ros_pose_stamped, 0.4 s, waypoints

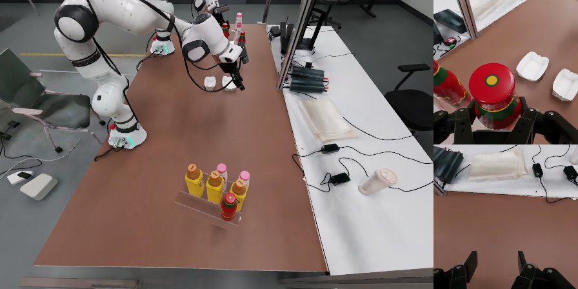R 628 -442 350, 53 10 -84, 12 -99 -4, 62. L 542 275 259, 42 -55 -72, -79 -61 1, 58. Camera 534 -1246 930, -2 59 -80, 100 4 0
right_pose: {position: {x: 0.6282, y: -0.4422, z: 0.3503}, orientation: {x: -0.958, y: -0.052, z: -0.280, w: 0.035}}
right_gripper: {position: 0.0617}
left_pose: {position: {x: 0.5418, y: 0.2753, z: 0.2586}, orientation: {x: 0.832, y: -0.408, z: 0.336, w: 0.169}}
left_gripper: {position: 0.0578}

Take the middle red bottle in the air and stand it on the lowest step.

right_pose: {position: {x: 0.6241, y: -0.5136, z: 0.3283}, orientation: {x: -0.958, y: 0.073, z: -0.276, w: -0.020}}
right_gripper: {position: 0.0625}
left_pose: {position: {x: 0.5521, y: 0.3041, z: 0.2487}, orientation: {x: 0.832, y: -0.401, z: 0.346, w: 0.165}}
left_gripper: {position: 0.0397}
